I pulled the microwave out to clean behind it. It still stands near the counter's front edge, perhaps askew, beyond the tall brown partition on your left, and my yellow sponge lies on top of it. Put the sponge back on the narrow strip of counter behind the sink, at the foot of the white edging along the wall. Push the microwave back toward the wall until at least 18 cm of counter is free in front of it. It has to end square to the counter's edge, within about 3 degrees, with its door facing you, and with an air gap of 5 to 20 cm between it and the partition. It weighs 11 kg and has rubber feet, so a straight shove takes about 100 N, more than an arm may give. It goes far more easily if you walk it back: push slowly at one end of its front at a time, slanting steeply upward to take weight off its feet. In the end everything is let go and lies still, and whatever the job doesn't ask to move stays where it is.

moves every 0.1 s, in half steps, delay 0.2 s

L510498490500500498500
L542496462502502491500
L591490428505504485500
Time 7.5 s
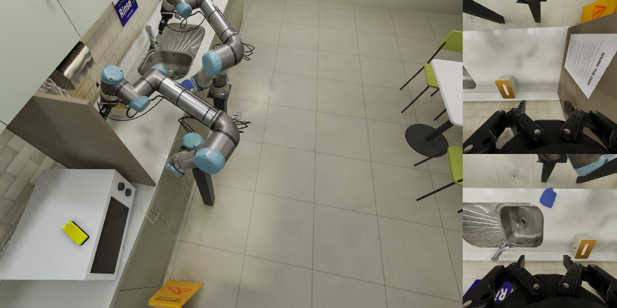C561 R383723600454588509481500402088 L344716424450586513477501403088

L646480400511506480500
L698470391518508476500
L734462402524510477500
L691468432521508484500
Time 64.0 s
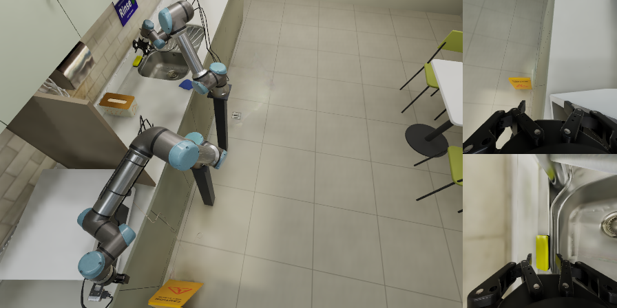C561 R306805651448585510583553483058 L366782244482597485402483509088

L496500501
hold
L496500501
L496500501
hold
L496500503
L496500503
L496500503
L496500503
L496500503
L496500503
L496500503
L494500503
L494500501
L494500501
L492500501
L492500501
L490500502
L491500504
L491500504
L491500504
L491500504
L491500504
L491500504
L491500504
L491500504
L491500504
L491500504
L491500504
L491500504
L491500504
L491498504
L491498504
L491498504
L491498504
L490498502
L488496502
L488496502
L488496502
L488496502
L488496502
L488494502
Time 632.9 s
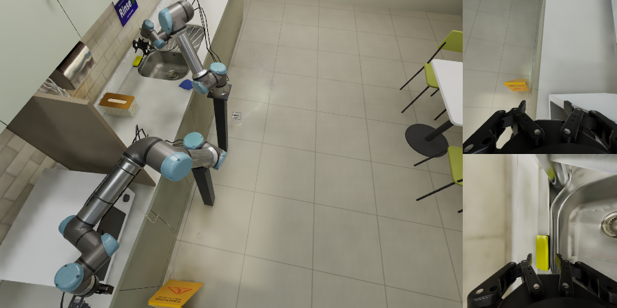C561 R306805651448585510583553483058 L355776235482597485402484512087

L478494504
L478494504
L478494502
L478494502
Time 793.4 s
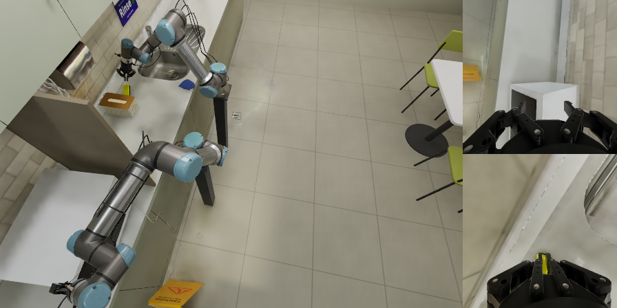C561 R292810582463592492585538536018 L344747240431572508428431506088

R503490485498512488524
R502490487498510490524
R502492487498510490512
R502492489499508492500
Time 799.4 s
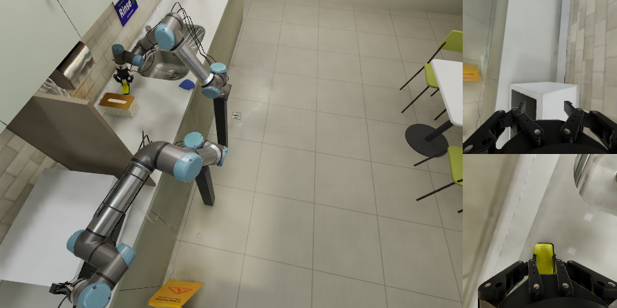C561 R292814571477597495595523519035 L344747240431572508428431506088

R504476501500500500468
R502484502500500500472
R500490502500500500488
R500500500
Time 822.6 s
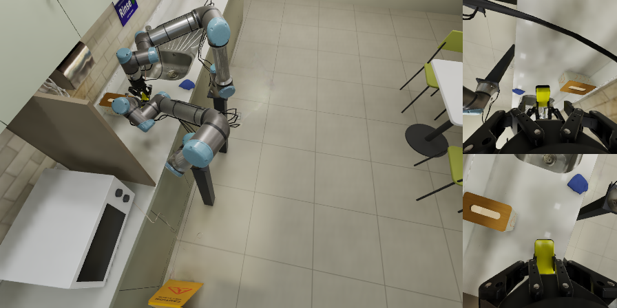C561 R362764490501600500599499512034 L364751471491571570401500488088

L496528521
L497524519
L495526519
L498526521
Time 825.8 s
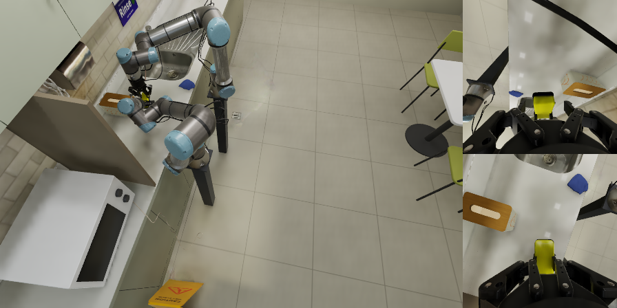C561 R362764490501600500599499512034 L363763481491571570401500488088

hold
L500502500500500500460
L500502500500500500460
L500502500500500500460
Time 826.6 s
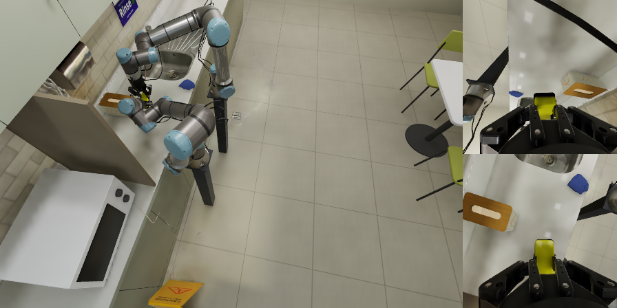C561 R362764490500600500599500512034 L363764482492571570401500488034

L500500500500500500467
L498500498
L498498498
L498498498
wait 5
R500500500500500500540
R500500500502500500540
R500500500502500500540
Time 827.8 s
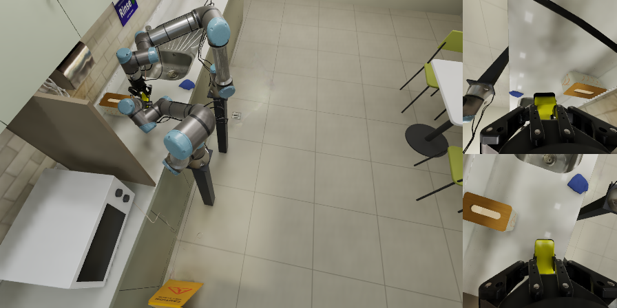C561 R362764490500600500599500512034 L363764482492571570401500488034

R500500500502500500540
R500502500500500502540
R498502502500500502524
R498502502500500500509
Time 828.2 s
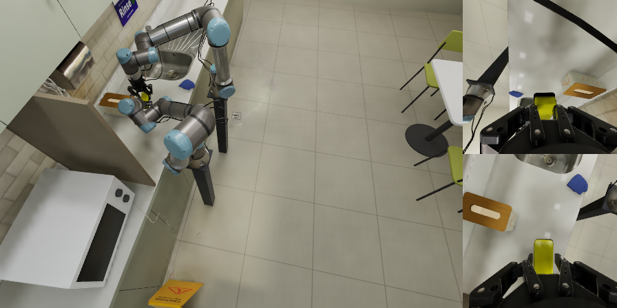C561 R362764490501600500599499512062 L363764481492571570401500488034

R500502502500500500506
hold
hold
hold
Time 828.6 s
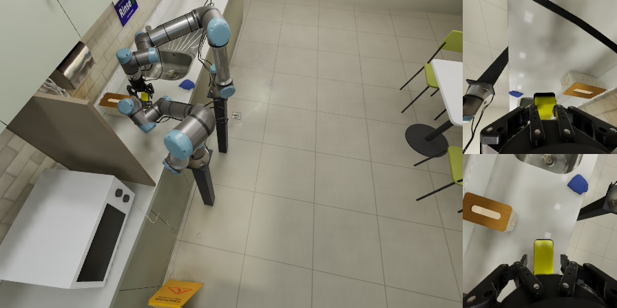C561 R362764490500600500599500512078 L362764481492571570401500488033

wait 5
R500488500
R501476504
R499476504
R497466505
R497462507
R497468505
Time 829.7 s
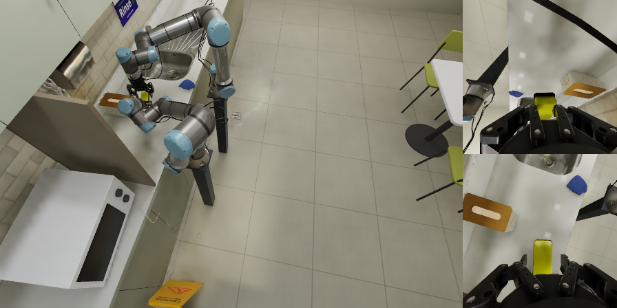C561 R362762491501600500599499512079 L362764481492571570401500488033

R499464504
R499462506
R499468504
R497464507
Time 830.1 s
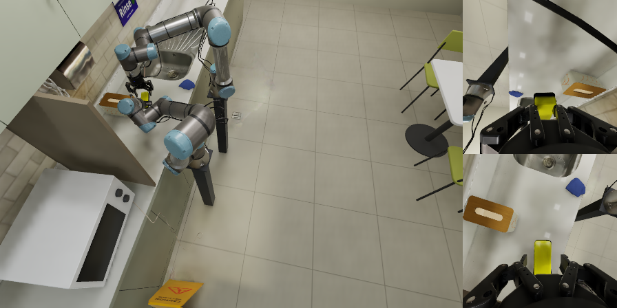C561 R362759492501600500599499512079 L362764481492571570401500488033

R497462507
R497468505
R499464506
R499462506
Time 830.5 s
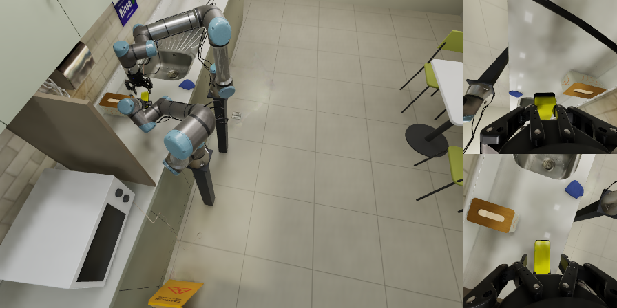C561 R362754492501600500599499512079 L362764481492571570401500488033

R499468504
R499476504
R498484502
R498492500
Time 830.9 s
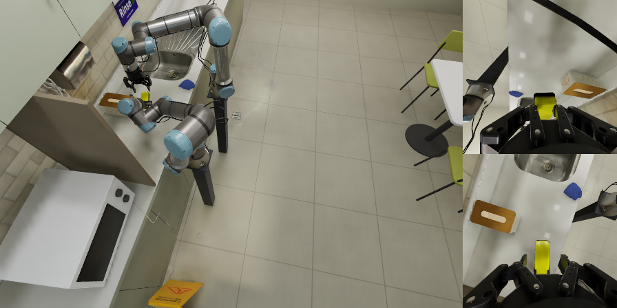C561 R362750493501600500599499512079 L362764481492571570401500488033

R498494500
hold
hold
hold
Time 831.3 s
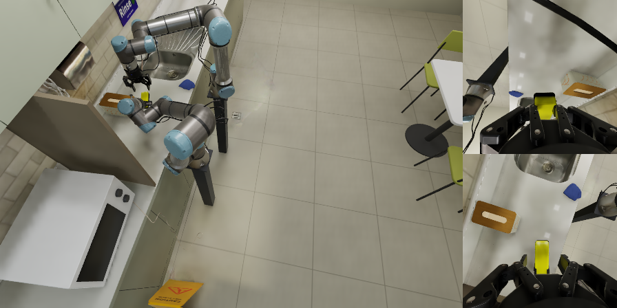C561 R362749493501600500599499512079 L362764481492571570401500488033

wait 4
L498500490500498500490
L495498460498492500490
L492494414496486503490
L493492363494476503490
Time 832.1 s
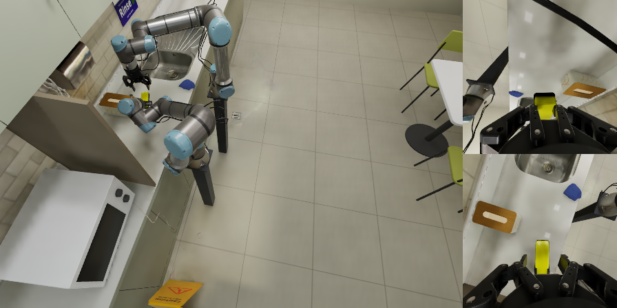C561 R362749493500600500599500512079 L362764481492571570401500488033

L502490313492468503490
L522492276492462503490
L546496254491456504490
L575504246491450504490
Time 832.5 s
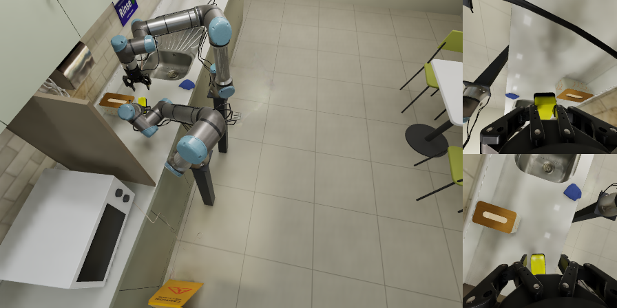C561 R362749493500600500599500512079 L361763467485572568402498479033

L568506307492462503490
L589512319492460503490
L604520337494460503490
L622526343494456501490
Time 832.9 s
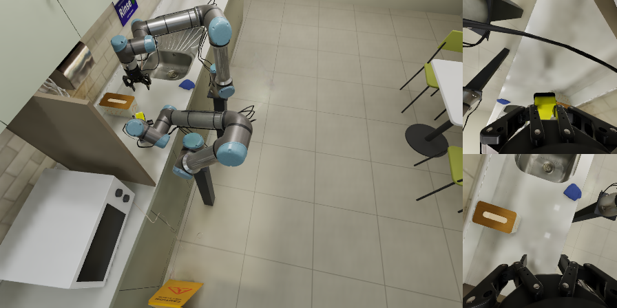C561 R362749493500600500599500512079 L368762438471574561408496462033

L629532360494456501490
L626534387494458501490
L609532417496466501490
L583526444496474501490
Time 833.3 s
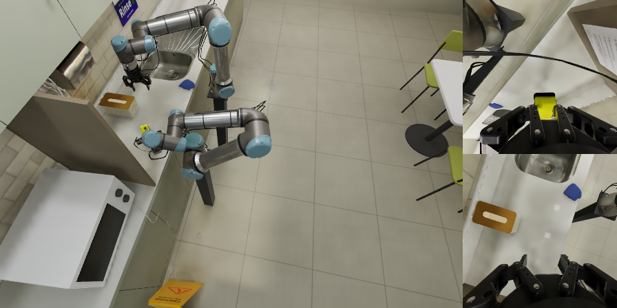C561 R362749493500600500599500512079 L381765419461575553416494447033

L555518468498484500490
L531510482500490500490
L517506493
L508504497
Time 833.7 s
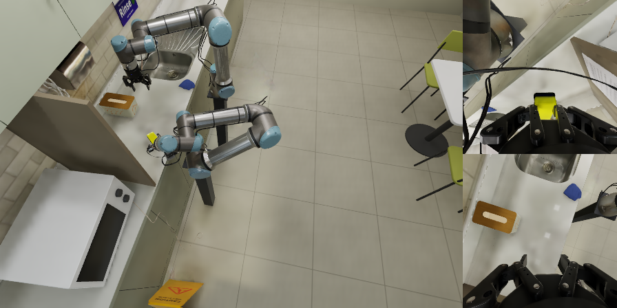C561 R362749493500600500599500512079 L392768411455576547423492437033

L504502499
hold
L501502494498498500490
L500506478498492500490
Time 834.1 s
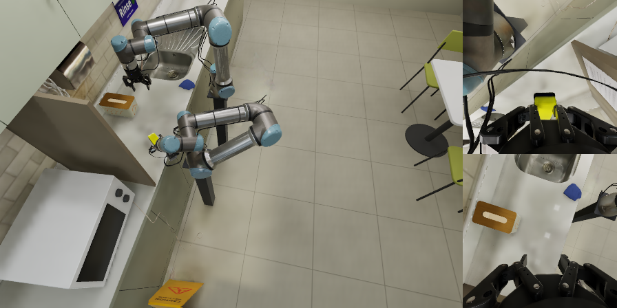C561 R362749493500600500599500512079 L393769410454576546424493436033

L501512451496484499490
L506518420491474498490
L512526390491466496490
L526532367489458494490
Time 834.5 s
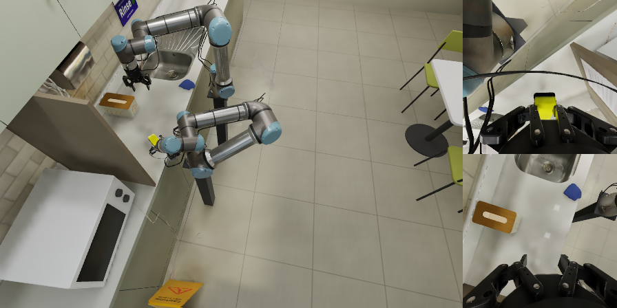C561 R362749493500600500599500512079 L393769407452576544426492433033

L544536350489452494490
L563540342489448494490
L581542345491448494490
L594542357493450493490
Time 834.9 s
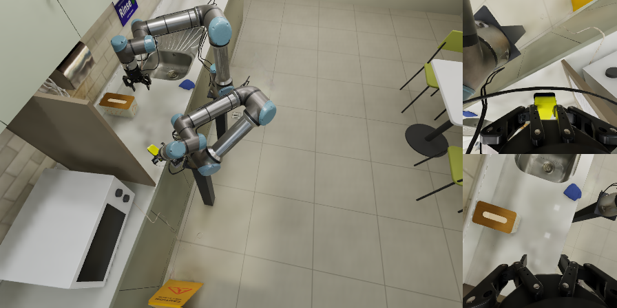C561 R362749493500600500599500512079 L396773393448579533437491422033

L597540376495456493490
L589534400495462495490
L572526428497472496490
L549516454498482498490
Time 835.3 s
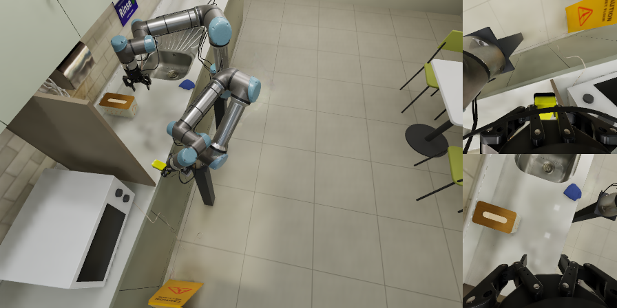C561 R362749493500600500599500512079 L406778375445581519455490411033

L528510473498490498490
L514504485
L506500491
L503500493
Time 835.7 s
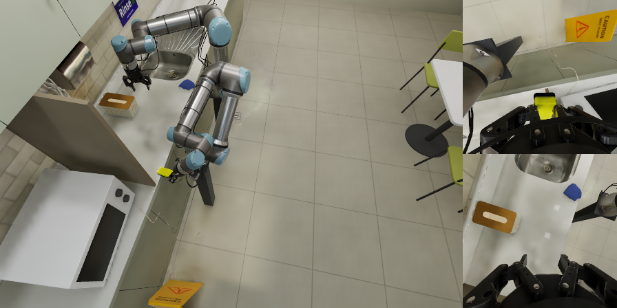C561 R362749493500600500599500512079 L413781369444582513463489408033

L501500496
hold
hold
hold
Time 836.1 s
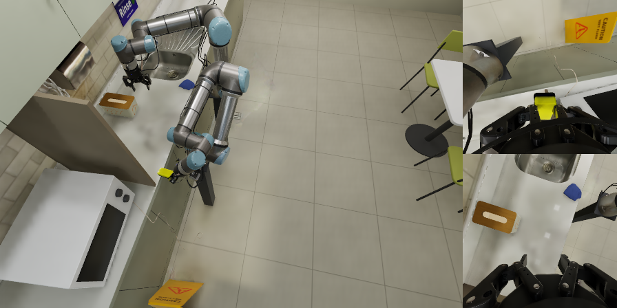C561 R362749493500600500599500512079 L414781368444582512464489407033

L497496496
L494492487498498502490
L487484472496494503490
L479476451494492503490
L469464428493488505490
L460454404489484508490
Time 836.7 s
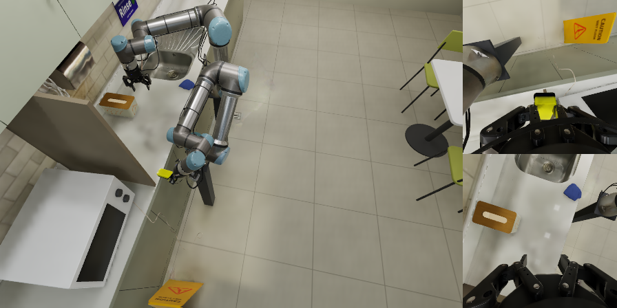C561 R362749493500600500599500512079 L413780366444582511464488407033

L450446381488482510490
L442438360486478513490
L434434341484476513490
L427430324483474517490
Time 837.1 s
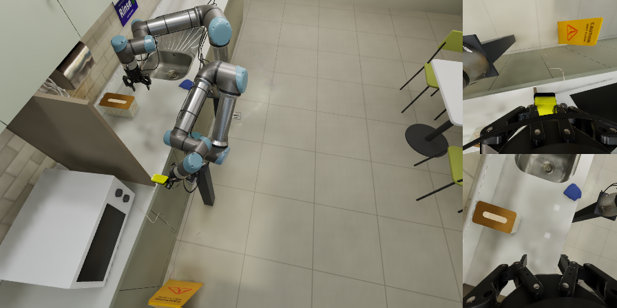C561 R362749493500600500599500512079 L409775356441581504470483406033

L420428309481472520490
L416428296480470522490
L412430286480468524490
L411434278479468528490
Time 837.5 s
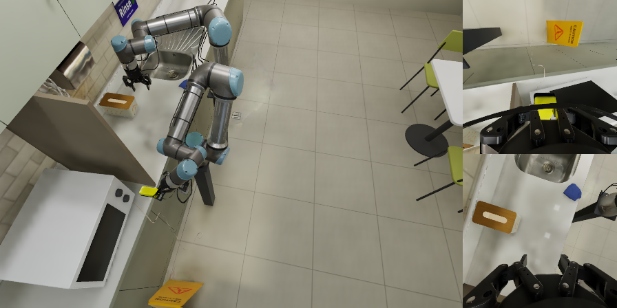C561 R362749493500600500599500512079 L400767335436577492482475405033

L408440277479468530490
L408448277480468534490
L411458278480470536490
L414470284481470538490
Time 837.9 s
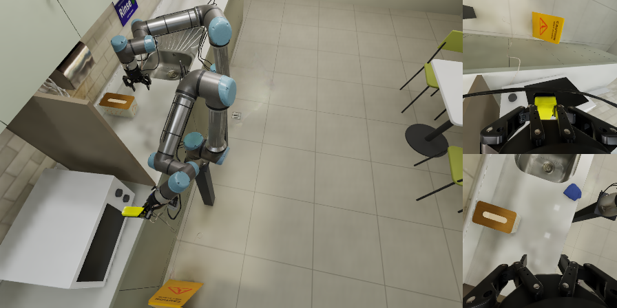C561 R362749493500600500599500512079 L389759308430568476498465406033

L417482294481472540490
L422494305481474540490
L428506320481476542490
L435518335481478542490
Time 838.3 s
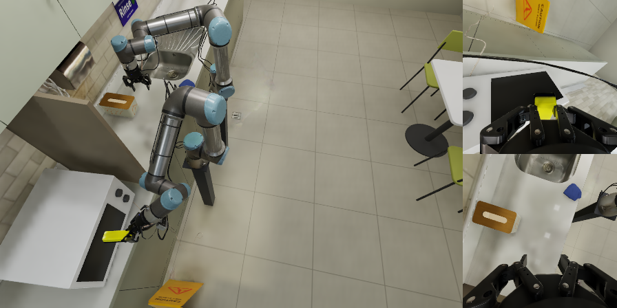C561 R362749493500600500599500512079 L379754282425554462516458410033

L442530352484482544490
L450540371484484544490
L457548388485486541490
L465556407487488541490
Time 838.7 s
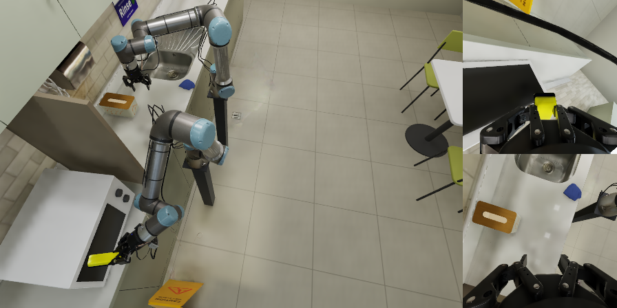C561 R362749493500600500599500512079 L370755261421537451532456416033

L472560424487490539490
L479562439488492537490
L483562454490494532490
L488560466491496530490
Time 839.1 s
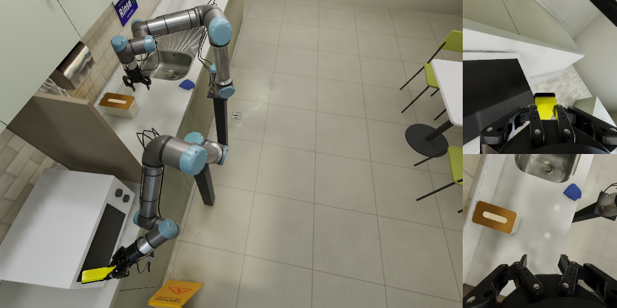C561 R362749493500600500599500512079 L366761249419522445542457420033

L492556477493498526490
L495550485494498521490
L498542490495500517490
L499532494496500513490
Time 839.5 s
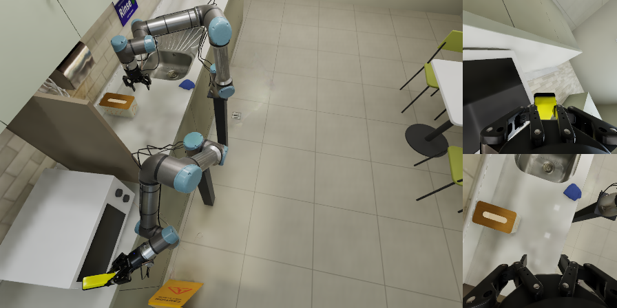C561 R362749493500600500599500512079 L364768244419508443550460423033

L499520496498500509490
L500512498
L500506500
hold
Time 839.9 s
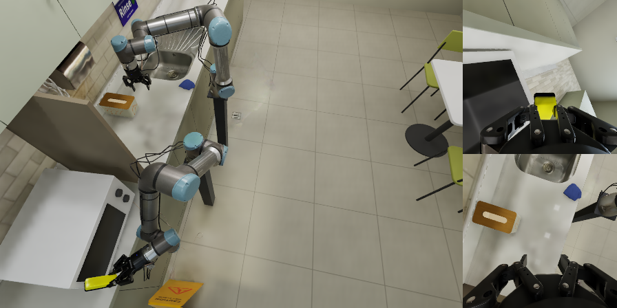C561 R362749493500600500599500512079 L364773242418501442553462424033

hold
hold
hold
hold
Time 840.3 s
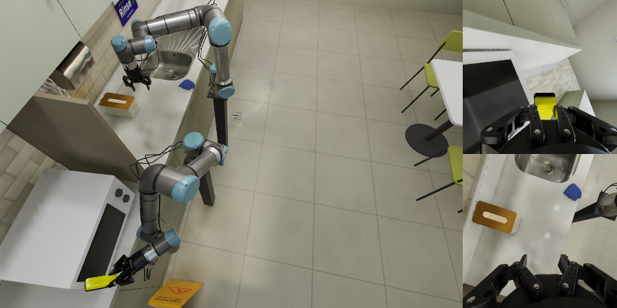C561 R362749493500600500599500512079 L363773242418500442554462425033

L494500501
L490500502
L486502503
L482502503
L486502503
L486502503
L486502501
L486502501
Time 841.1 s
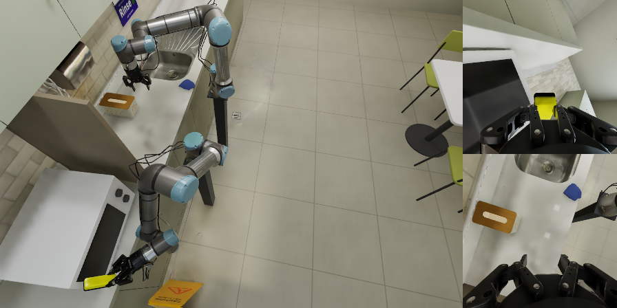C561 R362749493500600500599500512079 L362773243418500442553462424033

L486500501
L488500500
L490500502
L490500502
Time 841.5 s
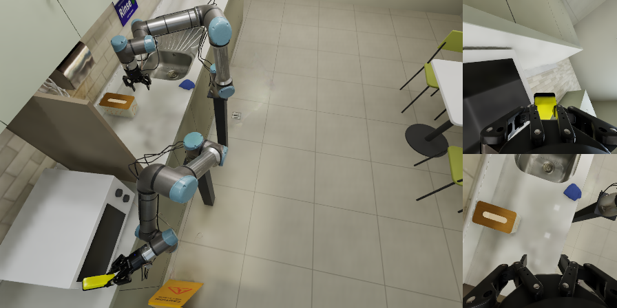C561 R362749493500600500599500512079 L360773243418500442553462424033

L490500502
L490500500
L492500499
L492500499
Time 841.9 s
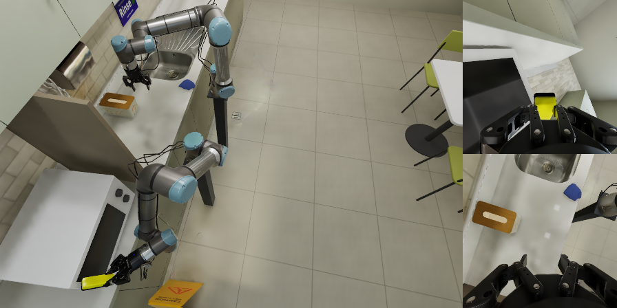C561 R362749493500600500599500512079 L359773243418500442553462424033

L492502499
L490502502
L492502501
L492500501
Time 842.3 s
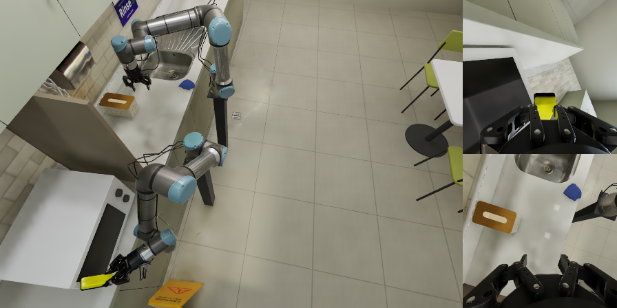C561 R362749493500600500599500512079 L359773243418500442553462424033

L492500501
L490500502
L492500501
L494500501
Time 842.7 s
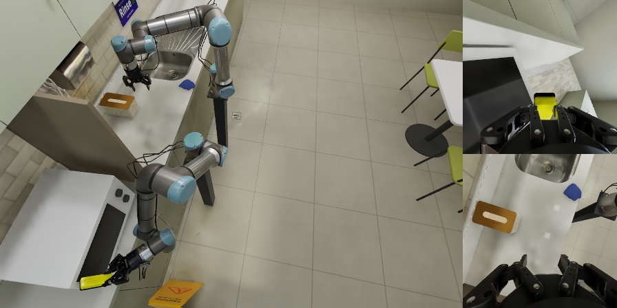C561 R362749493500600500599500512079 L358773243418500442553462424033

L496500501
hold
hold
hold
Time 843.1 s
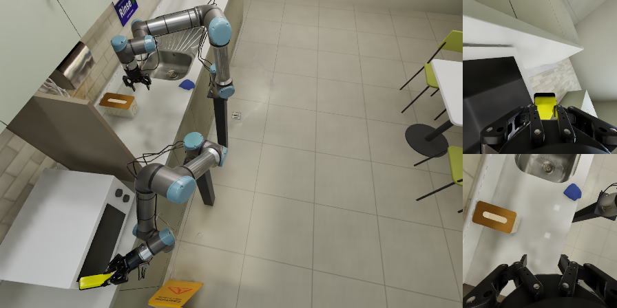C561 R362749493500600500599500512079 L357773243418500442553462424033

L498500498
L496500499
L496498499
L494498499
L494496499
L494496499
L496496499
L498496498
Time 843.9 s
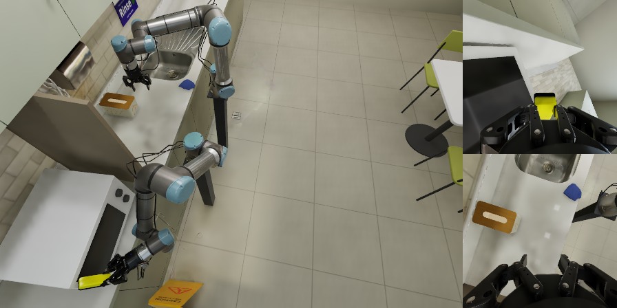C561 R362749493500600500599500512079 L356774243418500442553462424033

L500496498
L500496498
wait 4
L500498500
L498498500
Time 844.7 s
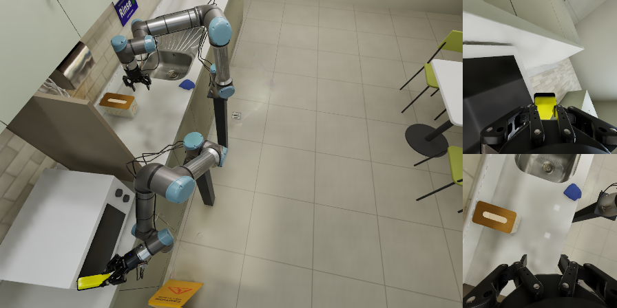C561 R362749493500600500599500512079 L356773243418500442553462424033

L496498501
L494498501
L494498501
L492498499
L494498499
L496498499
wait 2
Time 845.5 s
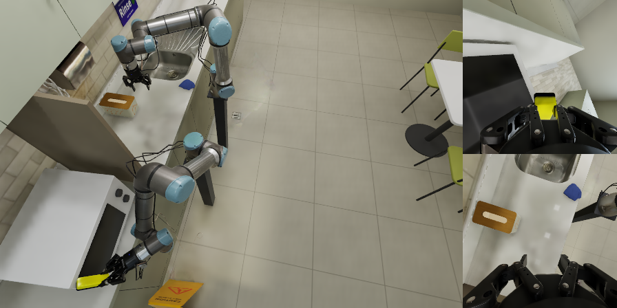C561 R362749493500600500599500512079 L355772243418500442553462424033

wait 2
L498500500
hold
L496500501
L494498501
L494498501
L492496501
L494496501
L494496501
L494496503
